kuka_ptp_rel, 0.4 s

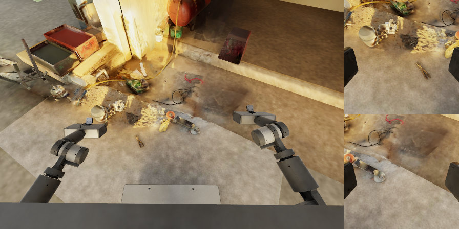R joints 111 -91 73 76 -10 -53 -158, 613 -386 574, 72 0 -70, 0 -100 0, 86. L joints -77 -91 104 -101 21 45 -21, 560 414 533, 73 4 -68, 2 -100 -4, 86. Torso joints 411. Base. Camera 150 -2 1244, 56 0 -83, 1 -100 0

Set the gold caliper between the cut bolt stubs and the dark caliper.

SET_base({forward 19.2, left -3.1, turn_left -1.87})
